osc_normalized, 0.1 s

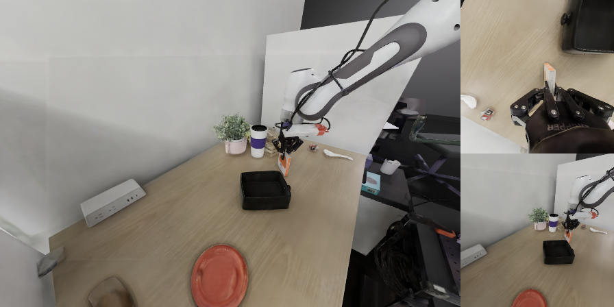R 661 -68 79, -1 2 -100, 74 67 1, 14. Camera 485 521 463, 55 -65 -53, -78 -63 -4

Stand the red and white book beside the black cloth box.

[0.000, 0.000, 0.000, 0.000, 0.000, 0.000, 0.99]
